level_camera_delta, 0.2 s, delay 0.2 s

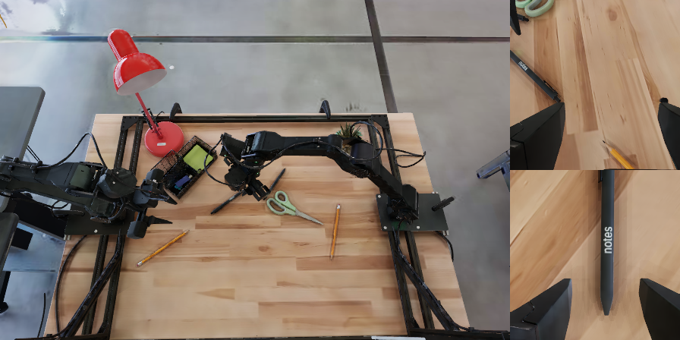R -36 976 382, -30 93 -22, -63 -2 78, 37. L -225 853 265, 74 66 -12, -16 0 -99, 51. Camera 1026, 1 91 42, 100 -1 0

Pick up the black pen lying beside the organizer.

R495505501498499498499 L500499500499501499499
